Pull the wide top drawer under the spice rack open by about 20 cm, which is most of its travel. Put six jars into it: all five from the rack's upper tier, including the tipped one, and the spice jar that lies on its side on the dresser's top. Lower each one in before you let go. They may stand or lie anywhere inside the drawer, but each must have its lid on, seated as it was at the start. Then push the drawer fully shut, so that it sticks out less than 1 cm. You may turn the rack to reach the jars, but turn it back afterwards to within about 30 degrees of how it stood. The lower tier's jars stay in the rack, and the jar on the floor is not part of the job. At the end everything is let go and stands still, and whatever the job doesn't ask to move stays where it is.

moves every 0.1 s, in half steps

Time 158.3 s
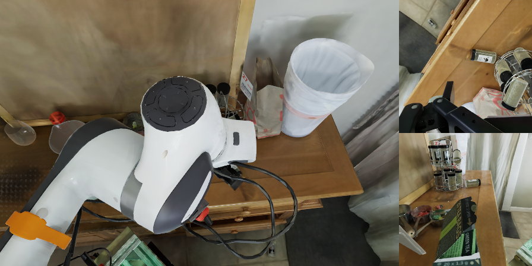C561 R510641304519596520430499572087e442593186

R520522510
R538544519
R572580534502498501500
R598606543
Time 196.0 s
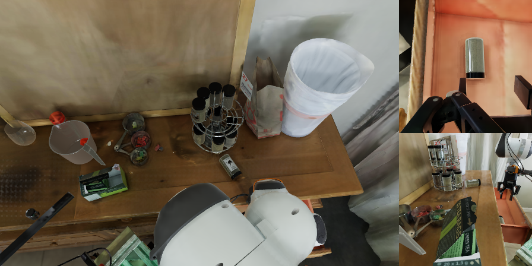C561 R534747282456589510484481597059e509588249

R472306497506462491513
R474330514512446487511
R475352524515436481500
R477386533518430480500
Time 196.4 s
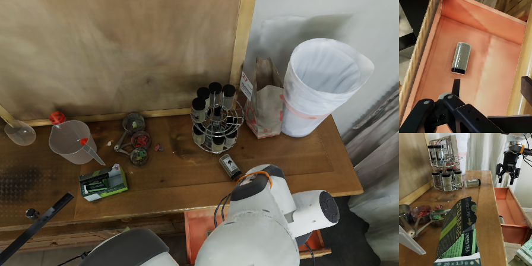C561 R534722286459591507460475588072e491578234

R477410537518424480500
R483428541518422480500
R488436544518420480500
R495440550518420480500
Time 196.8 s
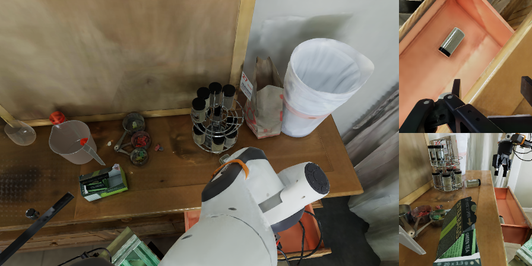C561 R531709296469595505424472559072e482576227

R498442553516420479500
R501444558516420478500
R502448561518420478500
R503452565519420476500
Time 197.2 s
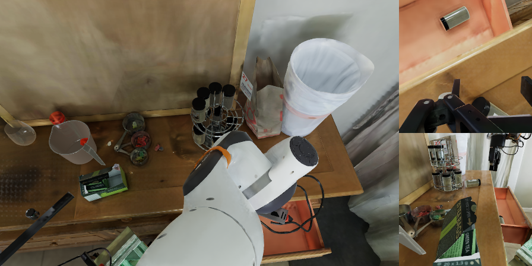C561 R530702307476597505405476521072e480576226

R506458568519420474500
R508464571519420474500
R509468575521420475500
R510476579521420475500
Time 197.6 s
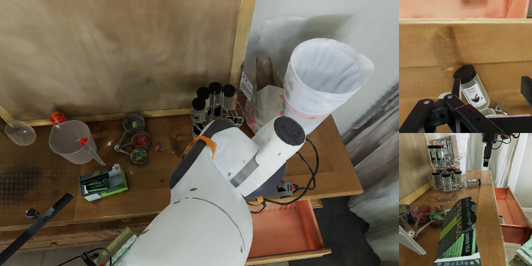C561 R530696319485598511403487480072e479576227

R510486584519420474500
R508520569514438479500
R507552552506456485500
R507552529501476490500
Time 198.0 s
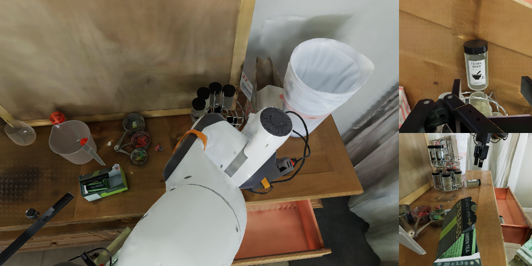C561 R530698329490598516412499452072e480576230

R508538517499486496500
R508518508499494498500
R509504506
R507496506
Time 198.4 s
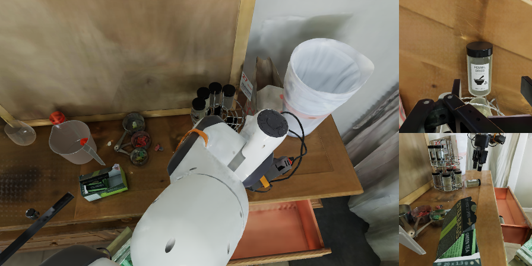C561 R530701330490598515414499449072e482577233

R507496506
R505498504
hold
hold
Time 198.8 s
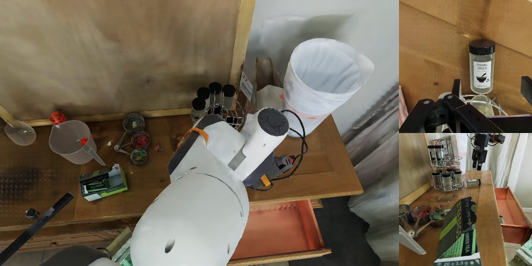C561 R531701330490598515414500448072e482577233

R502504499
hold
hold
hold
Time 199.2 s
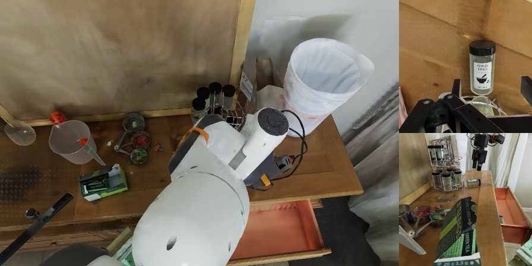C561 R531701330491598515415500448072e483577234

hold
hold
hold
R499526504
R498552508
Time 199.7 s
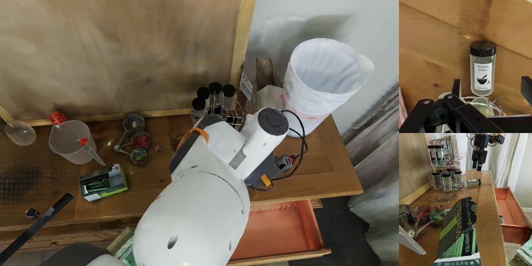C561 R531702330491599515415500448072e483577235

R497574512
R492588512
R491588512
R487584511
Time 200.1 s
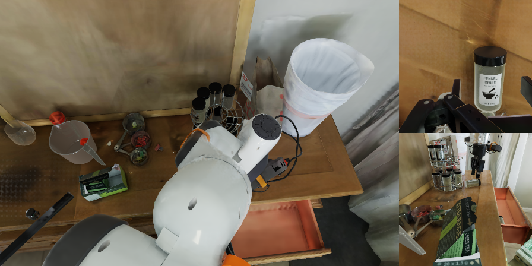C561 R531714332492599513415500448072e487579243

R487570509
R486558506
R486536505504500501460
R488516505504500501460
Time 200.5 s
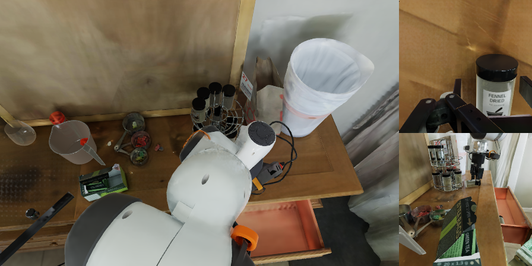C561 R531722333492599512415500447064e490581249

R488504505504500501460
R489498503504502501460
R491496504504502501460
R491498504504502501460
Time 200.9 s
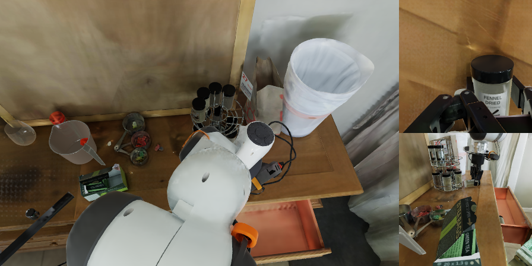C561 R530723333492599513415500447044e490582250

R491498502503502503460
R494498498504502501460
R497498495
R500498492
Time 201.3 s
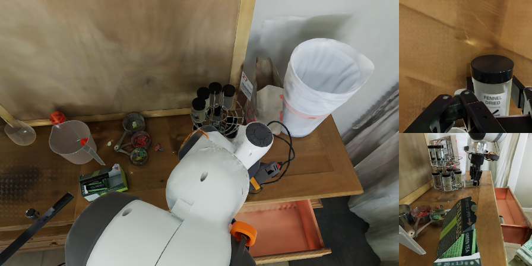C561 R529723334491599514415500448044e490582250

R500498492
R500498492
R500490492
R498482493
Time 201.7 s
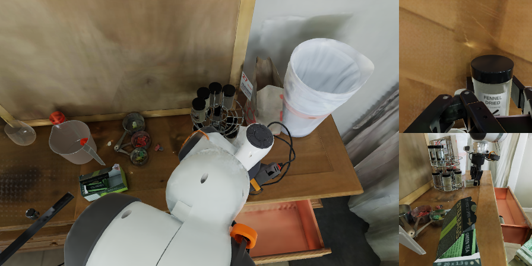C561 R530723333492599515414501448044e490581249

R497470495
R496456499
R496446499
R497440497
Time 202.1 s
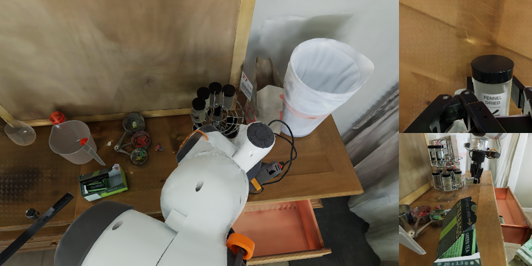C561 R529718334492598517415502448044e488580246

R498452493
R498468493
R498482491494500500490
R498492491494500500490
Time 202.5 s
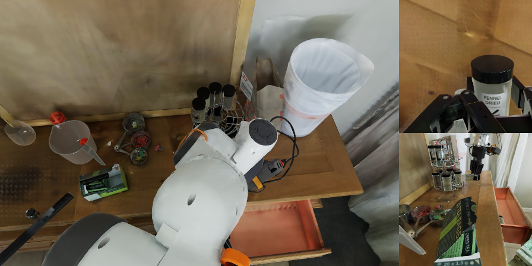C561 R529714334491598518415502448044e486579243

R500494492494500500490
R500494494494500500490
R501492496494502500490
R502492501
